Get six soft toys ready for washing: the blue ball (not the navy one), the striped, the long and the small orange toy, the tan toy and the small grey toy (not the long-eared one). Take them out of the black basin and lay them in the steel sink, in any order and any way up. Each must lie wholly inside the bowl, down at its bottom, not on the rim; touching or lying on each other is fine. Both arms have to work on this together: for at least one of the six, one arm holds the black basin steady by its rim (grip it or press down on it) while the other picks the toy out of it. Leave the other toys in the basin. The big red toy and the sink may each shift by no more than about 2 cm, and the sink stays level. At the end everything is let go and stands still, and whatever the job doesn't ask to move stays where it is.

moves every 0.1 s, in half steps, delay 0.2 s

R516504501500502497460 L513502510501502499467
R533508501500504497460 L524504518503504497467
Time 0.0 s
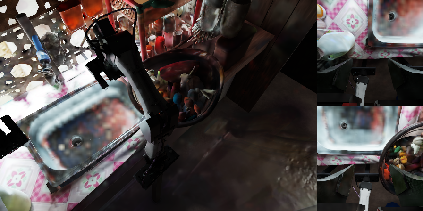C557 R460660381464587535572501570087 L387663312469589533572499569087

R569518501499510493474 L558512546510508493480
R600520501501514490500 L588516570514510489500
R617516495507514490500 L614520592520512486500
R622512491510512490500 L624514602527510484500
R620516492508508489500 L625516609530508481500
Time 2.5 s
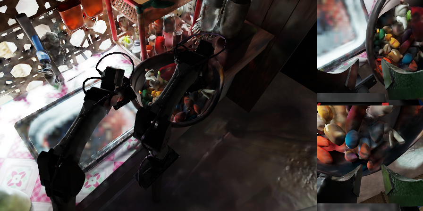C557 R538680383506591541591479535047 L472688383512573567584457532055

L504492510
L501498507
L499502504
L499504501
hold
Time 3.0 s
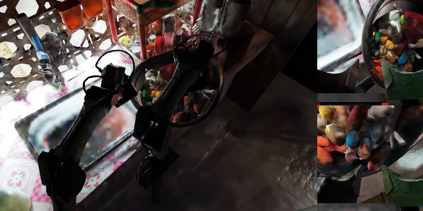C557 R538680383505591541591479535047 L473686385512571570583455532055

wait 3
R499512499496500501500 L501516507497498500500
R496524499492500506500 L503532517494498500500
R491556497480500514500 L504556530492498500500
R487582496470502519500 L505572535490498501500
R486590497468502521500 L502562530490498501500
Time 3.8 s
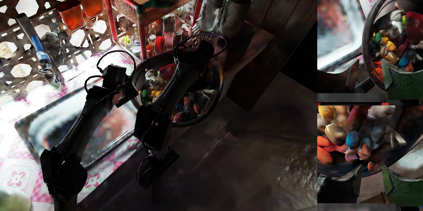C557 R538683384503592538592482536047 L474690387511572568583456533055

R486580497470502519500 L502544524493500501500
R489556497479502513500 L499514513
R487540496483502511500 L499498501
R487524496489502509500 L496496496
R487514496492502506500 L496496496
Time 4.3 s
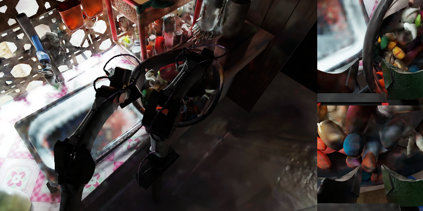C557 R538697383493597522593499538047 L476700392510575565584458535055

R487508493494502503500 L496496496500500500494
R487506493494502503500 L496496496500500500494
R487506493494502503500 L496496496500500500488
R487506493494502503500 L496496496500500500488
R489506492494502503500 L496496496500500500488
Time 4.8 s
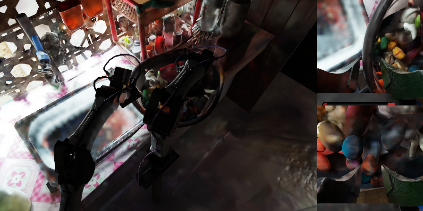C557 R537698384492598520593500538047 L476700392510575565584458535046

R493504493 L496496496500500500488
R497502494 L496496496500500500488
L497496494500500500488
L501492496500500500488
L503490497501500499488
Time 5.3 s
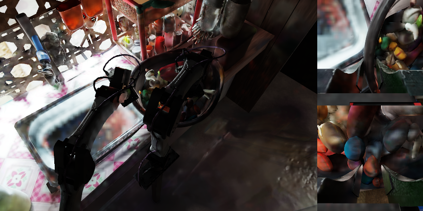C557 R536699384491598519593501537047 L475701392509576565584459536024

L503488497501500499494
L501490499501500499494
R500500497499500499494 L503490497501500499494
R500500497499500499494 L503490497501502499504
R500500497499500499488 L501490499
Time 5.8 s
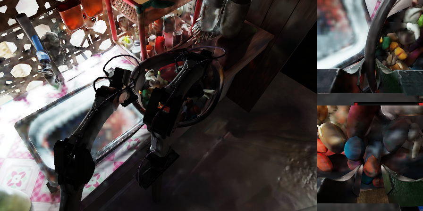C557 R536699384491598519593501537045 L475701392509576565584459536024

R500500497499500499488 L501490499
R500500497500500500488 L501490499
R499500496499500501488 L501490499
R496500496497500503488 L500490500
R494500494499500504488 L500490500
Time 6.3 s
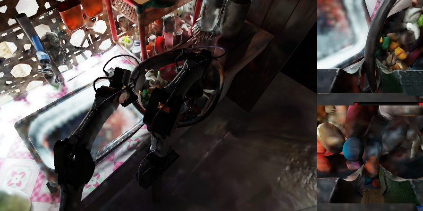C557 R537699384493598520593499537029 L475701392510576565584459536024

R491500494499500504488 L501490499
R491500494499500504494 L501490499
R491500494499500504494 L501492499
R491500494499500504494 L500492500
R491500494499500504504 L500492500
